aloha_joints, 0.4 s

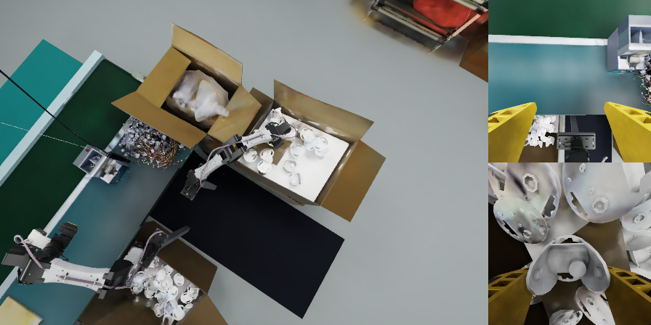R joints -118 147 118 -48 -4 -7, -248 -700 -26, -5 -23 -97, -94 35 -4, 81. L joints 13 77 97 -83 8 10, 279 266 313, 47 -2 -88, 2 -100 3, 94. Camera -286 -298 1267, 9 -13 -99, -85 -53 0
[0.235, 1.349, 1.695, -1.443, 0.132, 0.180, 1.00, -2.068, 2.563, 2.065, -0.843, -0.063, -0.129, 0.86]

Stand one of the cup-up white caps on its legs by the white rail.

[0.206, 1.330, 1.642, -1.362, 0.252, 0.042, 1.00, -2.067, 2.431, 2.225, -1.066, -0.066, -0.127, 0.79]
